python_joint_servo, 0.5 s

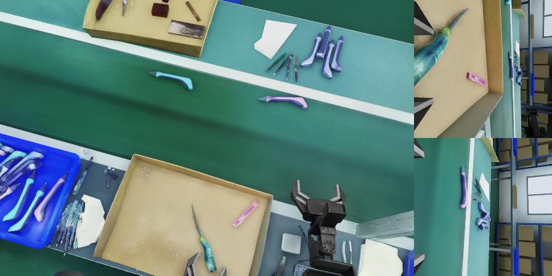R joints 18 -9 1 -107 -9 10 5, 462 -223 119, 95 16 -26, 16 -99 -2, 107. L joints 36 16 -43 -89 -8 -23 37, 164 12 21, 92 -19 -34, -20 -98 0, 80. Camera 155 24 1108, 33 9 -94, 27 -96 0
right.servo_j([0.308, -0.165, 0.025, -1.868, -0.155, 0.170, 0.089])
right.gripper.move(0.107)
left.servo_j([0.634, 0.272, -0.744, -1.561, -0.138, -0.400, 0.651])
left.gripper.move(0.080)

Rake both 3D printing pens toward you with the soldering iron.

left.servo_j([0.602, 0.324, -0.789, -1.575, -0.094, -0.398, 0.689])
left.gripper.move(0.037)
